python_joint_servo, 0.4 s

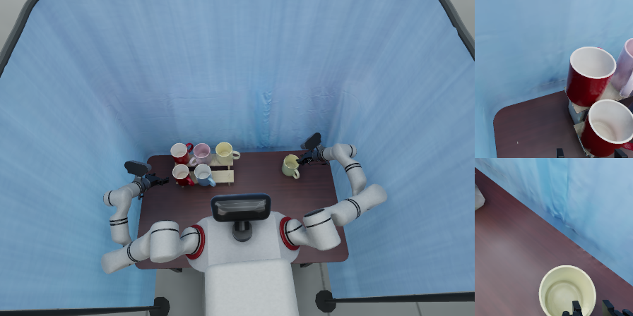R joints 25 71 -105 -69 -95 -62 138, 432 -330 136, 38 31 -87, 66 -75 1, 29. L joints 5 -88 67 109 113 81 -157, 355 353 202, 57 -23 -79, -37 -93 1, 62. Camera -191 22 1387, 46 -3 -89, -7 -100 -1
right.servo_j([0.431, 1.247, -1.824, -1.205, -1.650, -1.080, 2.415])
right.gripper.move(0.029)
left.servo_j([0.084, -1.539, 1.171, 1.904, 1.972, 1.416, -2.742])
left.gripper.move(0.062)

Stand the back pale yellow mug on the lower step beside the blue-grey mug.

right.servo_j([0.426, 1.251, -1.801, -1.105, -1.602, -1.091, 2.309])
right.gripper.move(0.030)
left.gripper.move(0.063)
